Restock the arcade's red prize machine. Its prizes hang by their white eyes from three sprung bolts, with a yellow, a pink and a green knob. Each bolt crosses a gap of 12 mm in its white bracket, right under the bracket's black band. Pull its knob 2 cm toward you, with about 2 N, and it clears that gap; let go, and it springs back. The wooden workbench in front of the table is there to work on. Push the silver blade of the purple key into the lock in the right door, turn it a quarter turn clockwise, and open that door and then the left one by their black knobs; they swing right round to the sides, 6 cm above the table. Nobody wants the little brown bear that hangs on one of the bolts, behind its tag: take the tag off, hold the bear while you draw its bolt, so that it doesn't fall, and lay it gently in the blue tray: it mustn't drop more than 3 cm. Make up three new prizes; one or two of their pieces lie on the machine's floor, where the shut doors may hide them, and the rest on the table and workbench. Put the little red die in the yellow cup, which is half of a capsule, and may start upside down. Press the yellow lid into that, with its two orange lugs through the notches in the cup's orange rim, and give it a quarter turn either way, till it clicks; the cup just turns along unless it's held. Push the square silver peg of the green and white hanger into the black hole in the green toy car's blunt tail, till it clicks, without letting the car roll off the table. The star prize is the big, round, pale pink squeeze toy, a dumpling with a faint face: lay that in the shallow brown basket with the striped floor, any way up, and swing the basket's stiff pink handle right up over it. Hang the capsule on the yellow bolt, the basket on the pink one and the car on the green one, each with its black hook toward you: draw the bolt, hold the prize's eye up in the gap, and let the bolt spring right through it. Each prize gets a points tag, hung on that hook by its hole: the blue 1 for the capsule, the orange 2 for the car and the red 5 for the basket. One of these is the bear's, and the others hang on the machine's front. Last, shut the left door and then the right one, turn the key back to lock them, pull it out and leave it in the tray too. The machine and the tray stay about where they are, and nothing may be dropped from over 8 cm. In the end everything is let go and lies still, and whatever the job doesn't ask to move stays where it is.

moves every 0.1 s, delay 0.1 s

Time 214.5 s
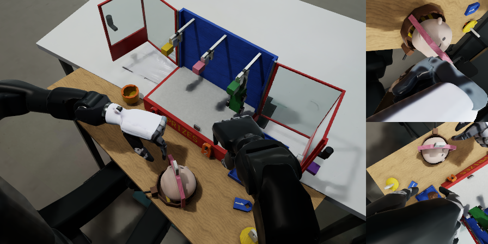C557 R521648331483598496472499596039e532604242 L485676342522555420584447486032e384668384

L508490509482496504500
L509490509482496504500
L509491510483496504500
L510491509483496504500
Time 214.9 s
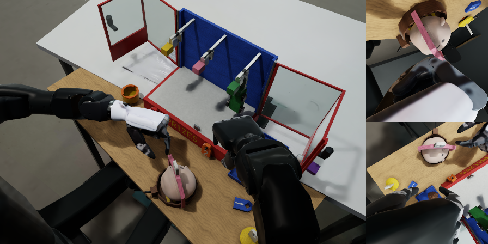C557 R521648331483598496472499596039e532604242 L486676345520535408589455503032e385670382

L510491509483495504500
L509492509483496505500
L509492509482496505500
L510492510483496505500
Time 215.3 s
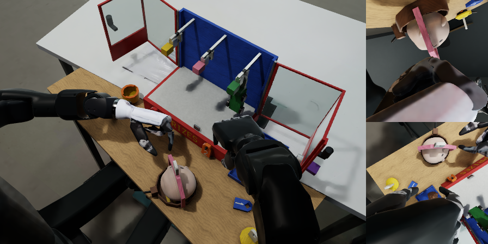C557 R521648331483598496472499596039e532604242 L488676347521512403593467516032e386672380

L508492506490497502500
L508492506491497502500
Re500505499 L508491507487497503500
Re500505499 L507492507490497502500
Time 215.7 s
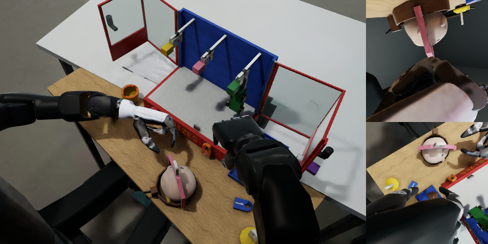C557 R521647331483599496472499596039e532604242 L489677350524496403594477524032e387674378

L507493506491497502500
R500503499 L507492505489497503500
L506492504494498501500
L505491502
